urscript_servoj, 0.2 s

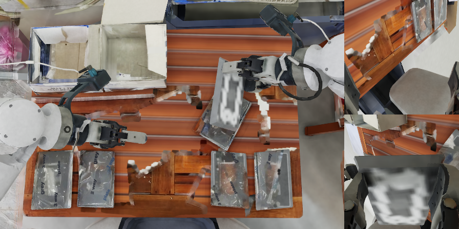R joints 6 -51 -45 -85 68 -4 29, 457 -79 155, 13 71 -69, -1 -69 -72, 70. L joints 93 -51 -71 -109 5 8 -68, 312 128 148, 8 -72 -69, -14 -69 71, 104. Camera 166 31 988, 23 2 -97, 7 -100 0
servoj([0.1009, -0.8904, -0.7918, -1.4919, 1.1886, -0.0619, 0.5069]) # right
rq_move(113) # right
servoj([1.6256, -0.8913, -1.2363, -1.8957, 0.0957, 0.1401, -1.1802]) # left
rq_move(46) # left

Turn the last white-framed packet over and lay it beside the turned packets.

servoj([0.0307, -0.8720, -0.7209, -1.4334, 1.1694, -0.2188, 0.5474]) # right
rq_move(196) # right
servoj([1.5644, -0.9563, -1.2547, -1.7746, 0.0024, 0.0062, -1.2017]) # left
rq_move(45) # left
